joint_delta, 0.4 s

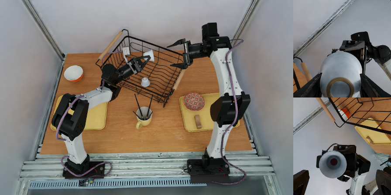R joints 4 115 126 -69 -62 72, 436 -129 327, 19 90 -40, -67 -18 -72, 81. L joints -27 110 68 62 36 -61, 430 -22 326, 41 -86 29, -69 -9 72, 44. Camera -130 -22 951, 49 1 -87, -2 -100 -2

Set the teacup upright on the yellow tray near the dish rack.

R523501469593474596502 L500500500500500500487
